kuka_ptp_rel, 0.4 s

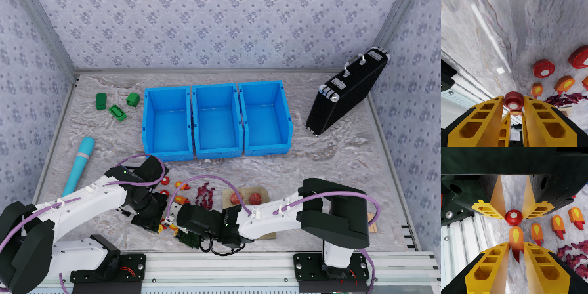R joints 79 102 49 4 7 7, 101 111 48, 24 62 -75, 94 -35 1, 21. L joints -37 70 34 -51 15 -104, 119 166 48, -11 -25 -96, 93 -37 -1, 29. Camera -164 -2 934, 52 0 -86, -1 -100 0

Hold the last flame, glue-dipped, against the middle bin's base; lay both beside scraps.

R: PTP_REL {A1 -0.18, A2 2.34, A3 -0.21, A4 0.81, A5 -0.19, A6 0.11}
R: GRIP(0.0)
L: PTP_REL {A1 -2.57, A2 2.12, A3 -0.66, A4 2.19, A5 -2.90, A6 -2.52}
L: GRIP(0.3)
